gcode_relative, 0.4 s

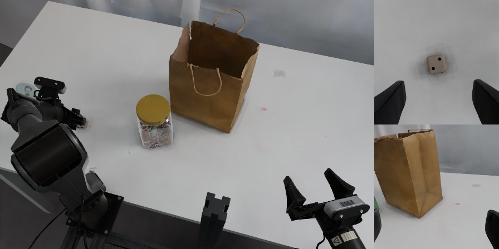R 159 -198 208, 84 52 -12, 50 -85 -16, 100. L 200 451 115, 48 4 -88, 3 -100 -2, 66. Camera -179 -7 909, 49 14 -86, 28 -96 1

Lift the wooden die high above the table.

T2 G91 G1 X2.1 Y6.4 Z-11.6 A-0.9 B0.7 C-0.7 S65.1
